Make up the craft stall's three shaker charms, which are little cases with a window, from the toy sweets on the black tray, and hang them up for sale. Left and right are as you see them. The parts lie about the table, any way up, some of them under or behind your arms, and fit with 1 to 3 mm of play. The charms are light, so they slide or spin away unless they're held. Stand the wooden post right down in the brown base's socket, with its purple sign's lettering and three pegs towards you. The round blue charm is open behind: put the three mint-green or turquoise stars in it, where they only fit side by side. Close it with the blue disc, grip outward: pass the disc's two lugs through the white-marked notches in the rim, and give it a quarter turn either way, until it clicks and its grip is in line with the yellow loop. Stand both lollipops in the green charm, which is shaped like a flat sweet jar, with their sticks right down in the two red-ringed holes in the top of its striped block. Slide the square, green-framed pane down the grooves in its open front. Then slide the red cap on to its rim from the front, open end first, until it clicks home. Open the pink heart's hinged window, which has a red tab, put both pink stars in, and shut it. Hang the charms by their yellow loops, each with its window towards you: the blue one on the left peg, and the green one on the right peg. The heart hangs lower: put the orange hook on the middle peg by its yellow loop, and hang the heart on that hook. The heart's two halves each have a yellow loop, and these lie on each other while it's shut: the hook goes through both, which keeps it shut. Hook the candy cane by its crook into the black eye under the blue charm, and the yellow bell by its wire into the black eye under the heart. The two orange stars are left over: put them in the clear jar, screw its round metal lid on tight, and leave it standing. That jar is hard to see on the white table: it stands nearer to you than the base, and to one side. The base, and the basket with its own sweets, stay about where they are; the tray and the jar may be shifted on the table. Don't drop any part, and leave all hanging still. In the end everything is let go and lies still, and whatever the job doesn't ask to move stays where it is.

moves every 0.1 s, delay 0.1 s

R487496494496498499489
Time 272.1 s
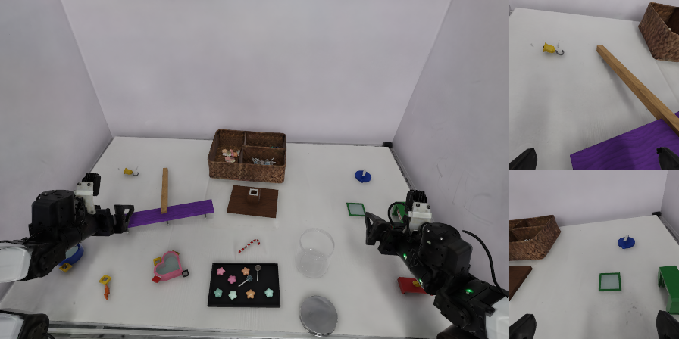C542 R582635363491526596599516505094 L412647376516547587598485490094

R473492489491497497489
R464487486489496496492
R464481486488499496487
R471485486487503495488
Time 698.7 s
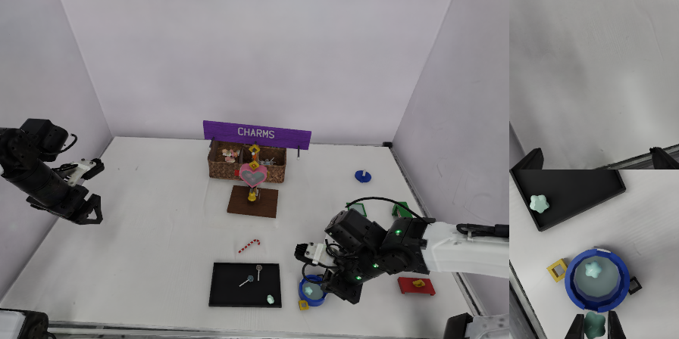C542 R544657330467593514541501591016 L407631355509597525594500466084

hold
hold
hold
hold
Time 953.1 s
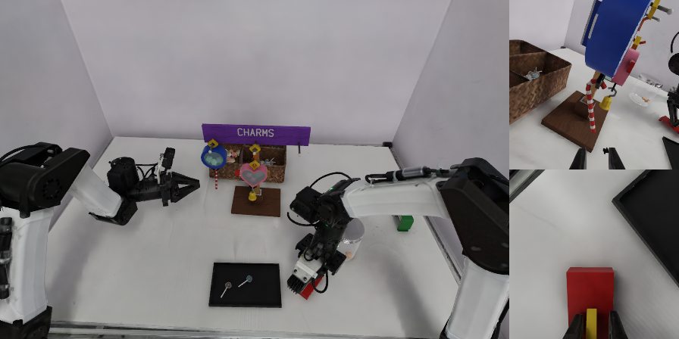C542 R538667338484596478423502564019 L465643396596504527526466410016

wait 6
R501490502
R502482503
R503471505
R502462507
R509450509502503501500
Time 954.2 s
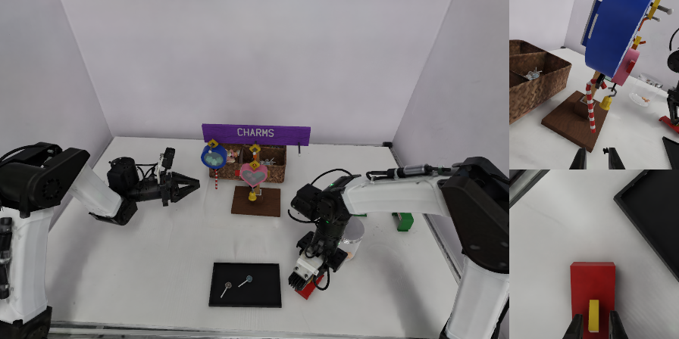C542 R539664339485596477423504564019 L465643396596504527526466410016

R515441510502505501500
R528435513502511500500
R537433515501515500500
R546438517500519499500
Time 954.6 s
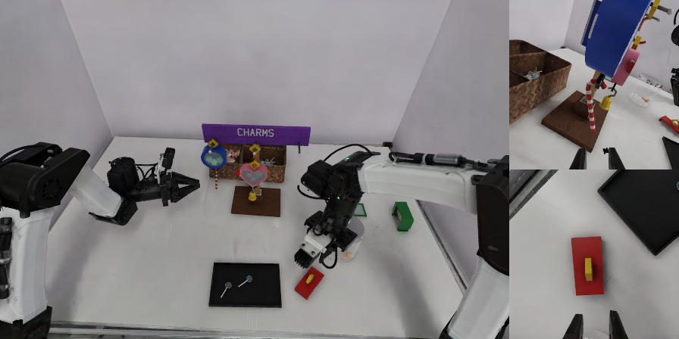C542 R544648346481596481430500571019 L465643396596504527526466410016

R550442519499521498500
R546454519499520498500
R541465518499517498500
R537473517499516498500
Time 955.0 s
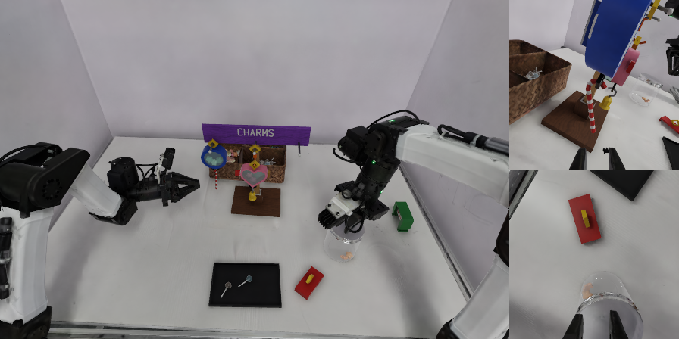C542 R558634355478596486448500585019 L465643396596504527526466410016

R524481510499510498500
R522489516499510499513
R523499521499511498513
R527503530499514498508
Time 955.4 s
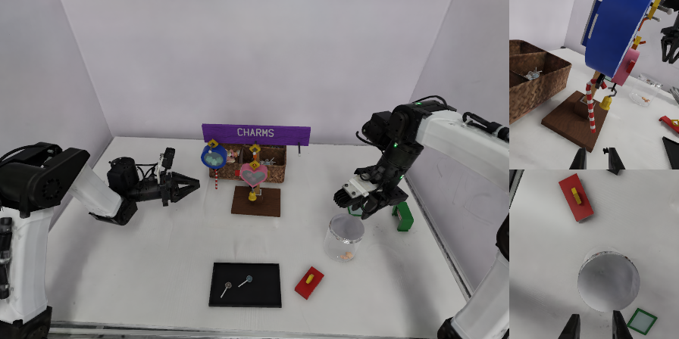C542 R566630361476596488458501591031 L465643396596504527526466410016

R522501524500511499500
R519504526501510499516
R517508528502510499516
R519512535502512499510
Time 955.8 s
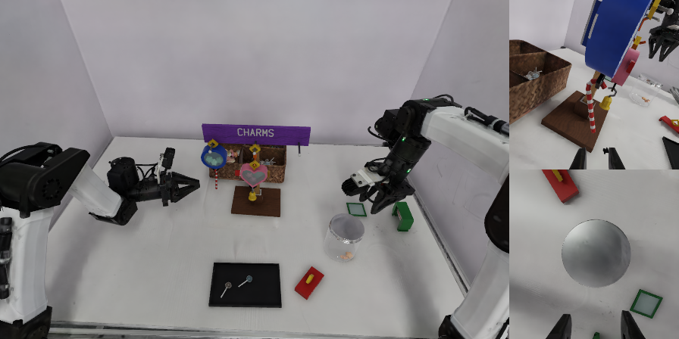C542 R573633368476596488469503595046 L465643396596504527526466410016

R516510529502511499500
R515512531503511499516
R513514533504511499516
R516518538504512499510
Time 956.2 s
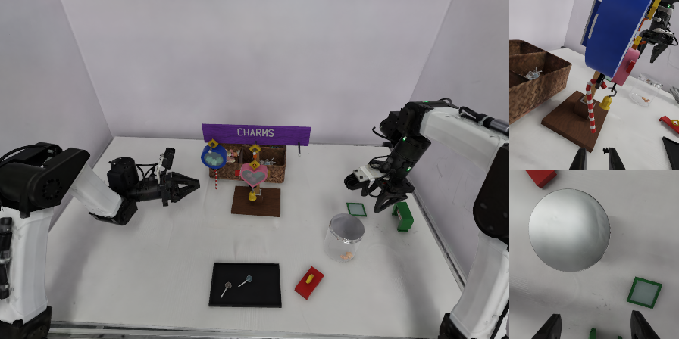C542 R578638376475596490478505597062 L465643396596504527526466410016

R513515532504510499500
R513516531504510499514
R513516533504510499513
R515519536504511499508
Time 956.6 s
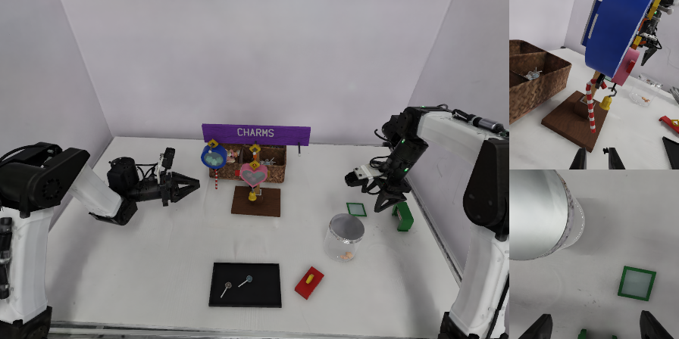C542 R582645384474596492487505599075 L465643396596504527526466410016

R513517532504510499500
R511515527503509499500
R508509524504508499500
R508507524504508499500
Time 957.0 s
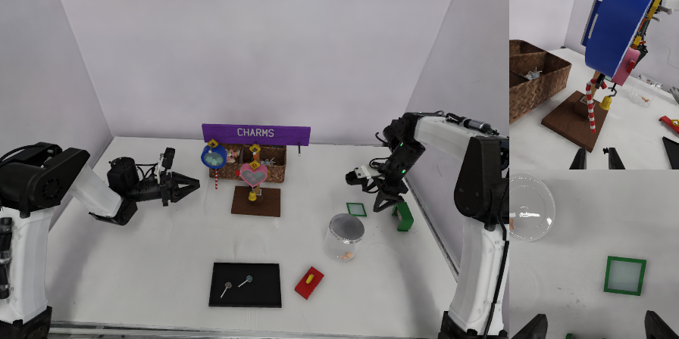C542 R586652391474596494494505600075 L465643396596504527526466410016

R508508521504507499500
R507507518503506499500
R506504516503505499500
R505502515503505499500
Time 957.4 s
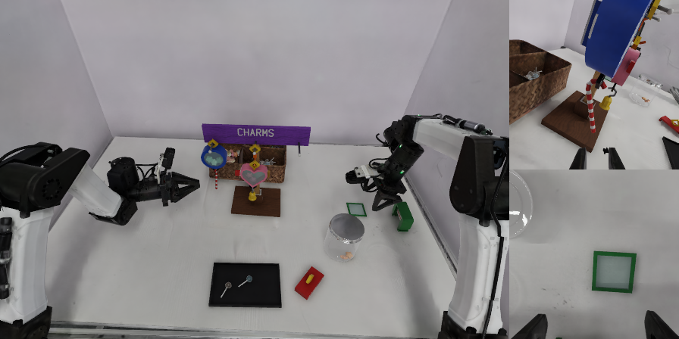C542 R588656395474596495499505600075 L465643396596504527526466410016

R505501515503505499500
R505502514503505499500
R505503514503505499500
R504501512503504499500
